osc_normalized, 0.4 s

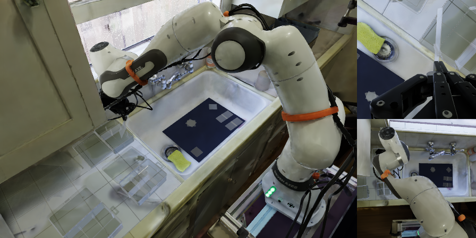R 630 276 141, -5 -6 -100, 78 62 -8, 1. Camera -49 565 868, 51 -46 -73, -67 -74 0

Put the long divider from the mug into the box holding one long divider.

[0.039, 0.091, -0.073, 0.024, -0.036, -0.025, 1.00]
